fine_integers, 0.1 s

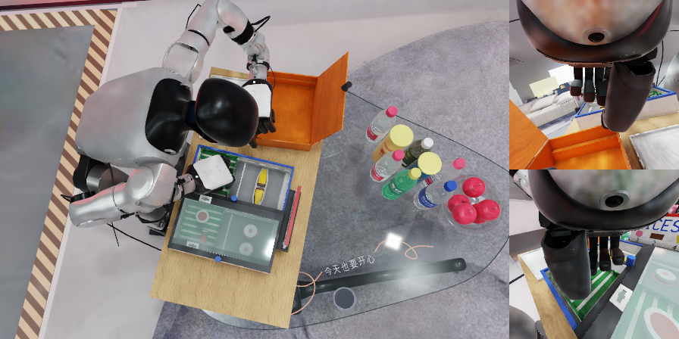R 69 -7 223, -11 15 -98, 74 67 2, 12, tips 6 99 210, -9 156 198, -14 78 131, -32 79 122, -52 87 115. L 180 111 271, -7 -34 -94, 15 93 -34, 41, tips -56 -89 194, -71 -179 185, -50 -79 119, -66 -79 108, -83 -83 96. Camera 234 -315 1457, -4 27 -96, 99 16 0
6884,-747,22251,-12094,-27179,-1364,1245,586,9858,21008,-922,15591,19820,-1426,7826,13077,-3172,7947,12176,-5155,8721,11550,18050,11129,27100,-2469,-30451,5391,4095,-5565,-8864,19356,-7099,-17875,18508,-4966,-7915,11906,-6561,-7855,10807,-8329,-8348,9582

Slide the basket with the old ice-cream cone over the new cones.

7471,-800,22256,-12080,-27197,-1386,0,586,9854,21007,-922,15591,19820,-1425,7826,13074,-3171,7946,12173,-5147,8715,11522,18047,11124,27102,-2481,-30452,5406,4107,-5585,-8943,19375,-7097,-17796,18515,-4959,-7911,11894,-6557,-7853,10801,-8325,-8346,9576
